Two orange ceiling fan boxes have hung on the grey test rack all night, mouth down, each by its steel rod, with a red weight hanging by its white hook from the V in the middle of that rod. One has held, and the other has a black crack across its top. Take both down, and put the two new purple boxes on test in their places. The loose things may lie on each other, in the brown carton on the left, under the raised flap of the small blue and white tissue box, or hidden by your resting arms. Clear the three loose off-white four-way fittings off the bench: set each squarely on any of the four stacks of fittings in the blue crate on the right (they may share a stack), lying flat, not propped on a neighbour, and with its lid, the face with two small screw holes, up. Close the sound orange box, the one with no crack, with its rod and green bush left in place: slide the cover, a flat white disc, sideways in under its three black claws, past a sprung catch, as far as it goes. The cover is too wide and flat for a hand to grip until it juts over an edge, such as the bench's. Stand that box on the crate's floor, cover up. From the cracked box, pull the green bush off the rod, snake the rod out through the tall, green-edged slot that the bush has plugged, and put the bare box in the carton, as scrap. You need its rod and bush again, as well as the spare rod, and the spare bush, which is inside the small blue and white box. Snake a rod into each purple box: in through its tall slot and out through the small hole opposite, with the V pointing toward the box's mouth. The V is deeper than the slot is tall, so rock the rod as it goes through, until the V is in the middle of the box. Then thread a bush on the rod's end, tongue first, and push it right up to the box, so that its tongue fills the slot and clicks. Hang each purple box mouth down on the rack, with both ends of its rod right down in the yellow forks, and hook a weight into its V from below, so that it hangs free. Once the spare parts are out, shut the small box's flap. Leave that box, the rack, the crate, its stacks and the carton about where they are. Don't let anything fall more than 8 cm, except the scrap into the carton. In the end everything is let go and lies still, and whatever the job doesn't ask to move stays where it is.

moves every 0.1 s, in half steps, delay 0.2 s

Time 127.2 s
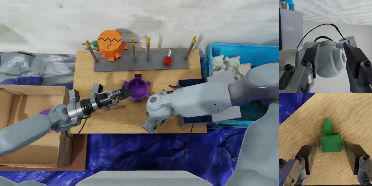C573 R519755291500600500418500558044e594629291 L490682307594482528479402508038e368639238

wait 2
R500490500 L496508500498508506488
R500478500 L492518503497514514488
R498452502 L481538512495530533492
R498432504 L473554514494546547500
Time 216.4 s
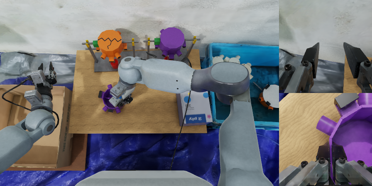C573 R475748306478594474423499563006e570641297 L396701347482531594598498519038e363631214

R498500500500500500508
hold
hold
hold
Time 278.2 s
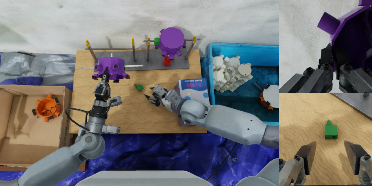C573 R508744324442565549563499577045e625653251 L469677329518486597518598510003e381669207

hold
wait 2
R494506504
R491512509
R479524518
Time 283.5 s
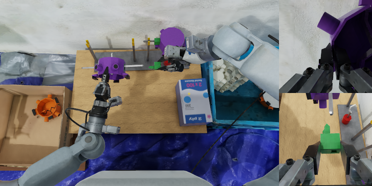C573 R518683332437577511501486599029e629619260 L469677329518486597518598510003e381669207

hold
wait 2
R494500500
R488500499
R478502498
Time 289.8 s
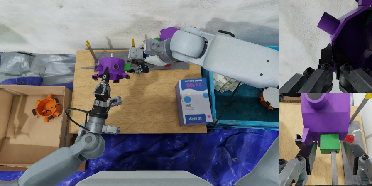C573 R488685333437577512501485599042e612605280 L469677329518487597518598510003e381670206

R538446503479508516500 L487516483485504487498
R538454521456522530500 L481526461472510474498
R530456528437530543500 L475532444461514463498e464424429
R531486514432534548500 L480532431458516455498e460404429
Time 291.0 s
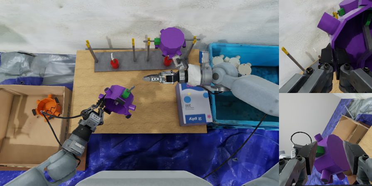C573 R503682315400506502507589546042e629628258 L469689304546516587581533452003e370640187

R513554435456516530500 L498512524500486430498
R510542455467512519500 L491522537505482435498
R505530467479506512500e500528480 L488528545510478443498
R501510486491504507500e501516486 L491522537509484461498e594596472
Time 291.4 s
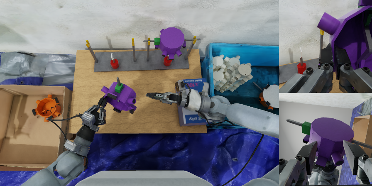C573 R506692303402487517489598514042e630637252 L469690307542496591590486458003e380655180

R502506494 L498514522506490475498e578564472
L495502508505494490498
L498496500
L502492496
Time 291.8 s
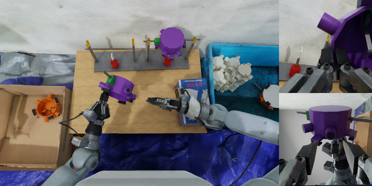C573 R506694300403484520486599508042e630641250 L467694314529485595587463468003e395672176

L502490496
L502490496
L502490496
L502496496
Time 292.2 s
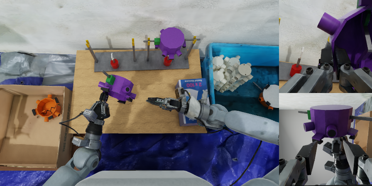C573 R506694300403484520486599508042e630640250 L467694315528484595587463468003e396672176

hold
hold
hold
hold
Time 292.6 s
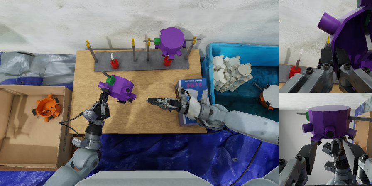C573 R506694300403484520486599508042e630641250 L467693314528483594587464467003e396673175

R492498503
R484498503
R464494507502498500500
R448492508
R447488510
R452488508
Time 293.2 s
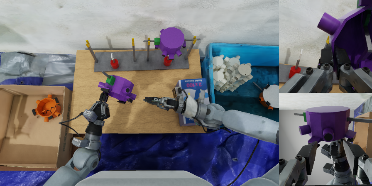C573 R503694301403485520487599508042e630641251 L467693314529483594587464467003e396673175

R459488509
R460488507
R470490506
R478494504e492514503
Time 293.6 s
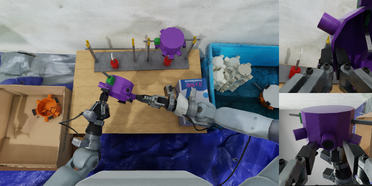C573 R493693303403485520486599508042e626644256 L467693314529483594587464467003e396673175

R488496503502500500460e498510498
R494498498500498500460
R498498496500498500469
R498500498500498500478
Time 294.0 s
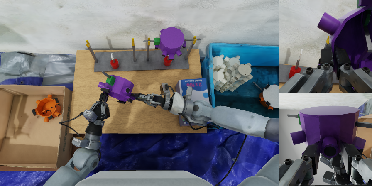C573 R490692304403485520486599509027e625646257 L467693314529483594587464467003e396673175

R498500498500498500478
R498500498500498500478
hold
hold
hold
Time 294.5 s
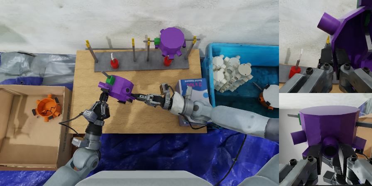C573 R490692304403485519486599508023e625646257 L467693314528483594587464467003e396673175

hold
L500500500500500500532
L500500500500500500532
L500502502498500500525
R500494504 L500502500498500500508
R500494504
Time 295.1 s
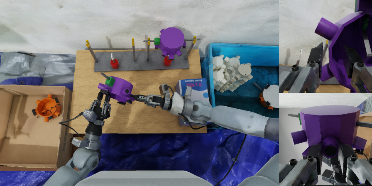C573 R489692303403486518487599508023e625646257 L467693314529482594587464467030e396673175

R500496502 L498504500
R500496502 L498504500
L498504500
L495506486
L492508473
L486510449e518474446
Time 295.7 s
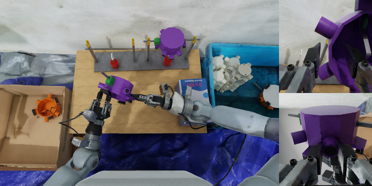C573 R489692304403485519487599508023e625646257 L467693314529483594587464467034e396672175

L485510433e526466430
L481512443
L487508459
R498500506504504498490 L494502478e537494461
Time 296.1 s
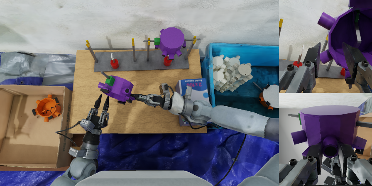C573 R489692304403485519487599508023e625646257 L464695304529483594587463467034e399667166

R497500510507506493490 L499502492e551504460
R492504523517508485490 L494500500
R487502537524512476490
R484498549530516474490 Le540508477
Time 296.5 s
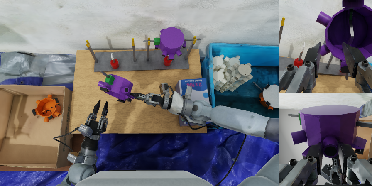C573 R489693305403488521491599513023e625645257 L463696300529483594587463467034e404665159

R482496550534518471490 Le552510470
R480498550534518469490 L496500500
R478494550532518469490
R478492550534518471490e491502513 Le546508478
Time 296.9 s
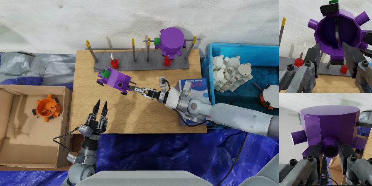C573 R486695315405502532514593534023e625643258 L463696300528483594587463467034e410666156

R478492548534518471490e485506517 Le558510473
R478496550532518471490 L496502498
R478498548534516469490
R478498550534518469490 Le541506485
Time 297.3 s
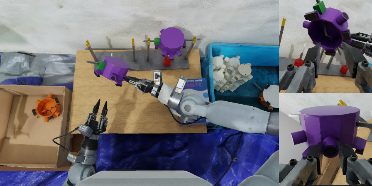C573 R482695327413514547539577551023e623642262 L463696300528483594587463467034e415667153

R478500550532518469490 Le547508482
R478498548534518471490
R480498552534518471490e453518540
R479502560537522465490e439522545
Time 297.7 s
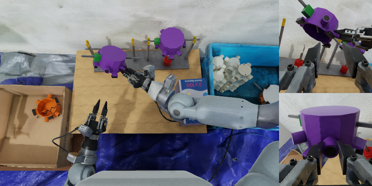C573 R478696338424519562562552559023e616643271 L463696300528483594587463467034e419668152

R480504572543526460490
R477508566539522463490 Le522504494
R483516566534520467490 Le520504494
R495528559522512478490
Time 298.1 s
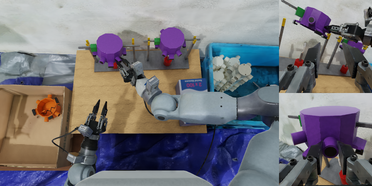C573 R474696350440517578580517558023e603646280 L463696300529483594587463467034e420668151

R500536548511506489490e470528504
R509534533504504496490e488526495
R506524522
R503508512
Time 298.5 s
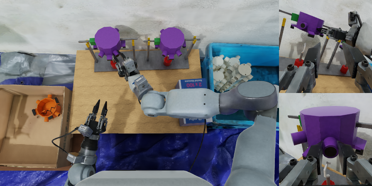C573 R472701359447514584584499554023e593650285 L463696300528483594587463467034e422668151

R505502508
R504498506
R504498506
R502498504
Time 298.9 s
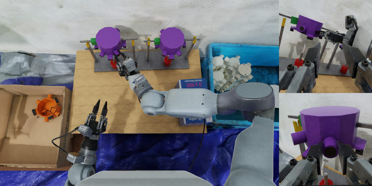C573 R472703361447514584585499553023e592652285 L463696300529483594587463467034e422668151

hold
hold
hold
hold
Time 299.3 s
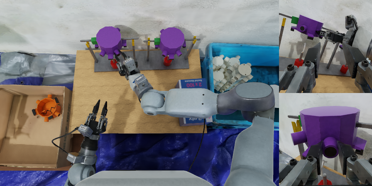C573 R472703362448513584585499553023e592652285 L463696300529483594587463467034e422668151

R500504500
R502508500502502502490
R502514500
R500522498
R500524498
R500524498
R500526498
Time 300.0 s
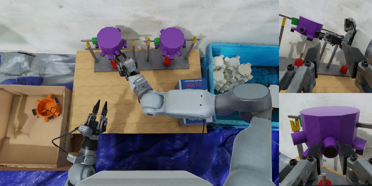C573 R472705362449512585586499552023e591654284 L463696300529483594587463467034e422668151

R500526498
R500518498
R500508498
hold
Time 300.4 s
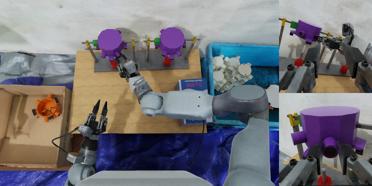C573 R472709362449512585586499552023e590655284 L463696300529483594587463467034e422668151

hold
R500502498500500500523 L501508512494504500531
R500500498500500500523 L504514526486508503531
R500504500498500500520 L504530554477512508522
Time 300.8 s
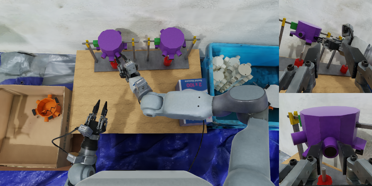C573 R472710362448512585585499552024e590656284 L463697300529484594587463467038e421669151

R502504500498500500506 L508544576469514511506
L505560586475506516500
L507568588484498521500
L507586592486490525500
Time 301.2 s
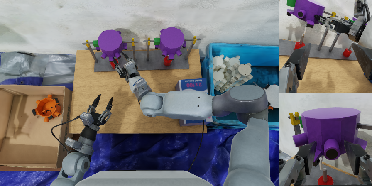C573 R472709362448512585585500552045e590656284 L464707311537505593587462468064e416673159

L504582598490484527500
R506500494 L508580598496478526500
R509500485 L511580593498474528500
R520496468 L517578583500474524500
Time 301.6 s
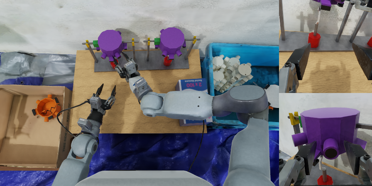C573 R472709361448512585585500552045e590656283 L465724329526520595595478479064e420687174

R526496452 L516572577502476522500e542546595
R540496443 L512554553501482516500e508528580
R545496440498500500500e553504462 L513534535501490512500
R578492450498506500500e572500448 L505514516500496506500
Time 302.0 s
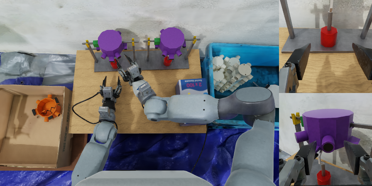C573 R477708356449511585585499552045e596655281 L466739345504523597600495497064e432697189

R603490458498510500500 L505502508e474500522
R620486468498512500500 L500498502e462496521
R618486469498510502500 L502494504
R620486470500510502500e583476413 L502496502
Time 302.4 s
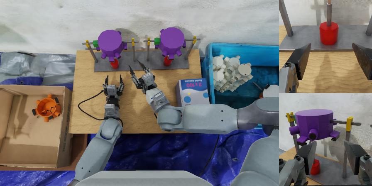C573 R495706347453512587588498548045e610652271 L467743348500523597600499501064e431699196

R620486470500512500500e579476405
R622488470498514500500 Le473496516
R618482471498510502500 Le467496519
R620484472498510502500 L502498502
